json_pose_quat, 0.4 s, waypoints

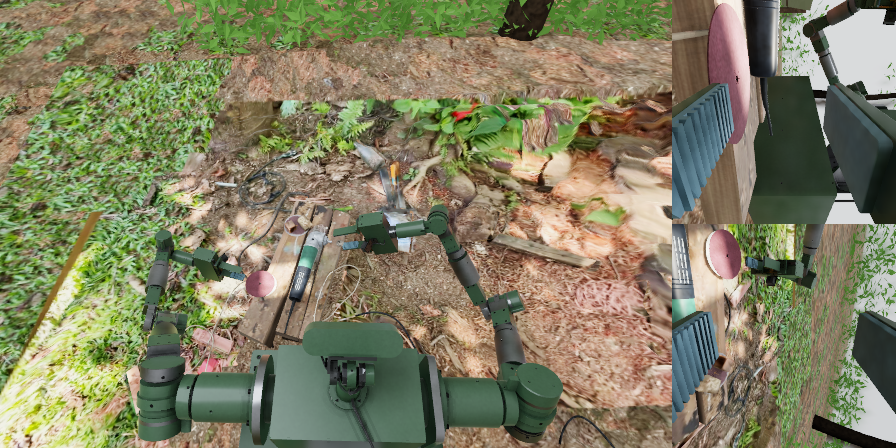R 472 6 282, 8 91 -42, 4 42 91, 70. L 471 361 46, -27 -96 -1, -1 0 100, 46. Camera -158 40 1267, 57 -1 -82, 1 -100 2
{"right": {"position": [0.472, 0.006, 0.282], "rotation": [0.023, 0.037, 0.841, 0.539], "gripper": 0.070}, "left": {"position": [0.471, 0.361, 0.046], "rotation": [0.699, 0.702, -0.097, -0.094], "gripper": 0.046}}

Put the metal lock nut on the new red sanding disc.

{"right": {"position": [0.471, 0.009, 0.278], "rotation": [0.024, 0.035, 0.841, 0.539]}, "left": {"position": [0.494, 0.320, 0.110], "rotation": [0.646, 0.738, -0.184, -0.070]}}
